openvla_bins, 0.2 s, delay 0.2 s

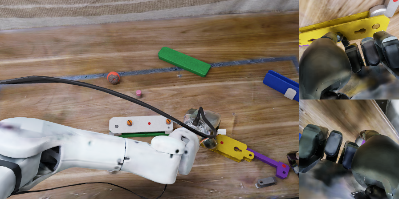R 398 202 895, -5 56 83, 18 82 -55, 0, tips -3 -155 237, -5 -159 236, 5 -144 145, 30 -140 147, 46 -147 132. L 194 113 966, 26 54 80, 4 -83 55, 0, tips -39 160 225, -40 168 225, -22 150 141, 1 149 140, 15 160 128. Camera 881, 0 -57 -82

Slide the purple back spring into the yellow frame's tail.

128 136 137 127 126 125 0 128 128 128 128 128 128 128 128 128 128 128 128 128 128 128 128 128 128 128 128 128 0 128 128 128 128 128 128 128 128 128 128 128 128 128 128 128
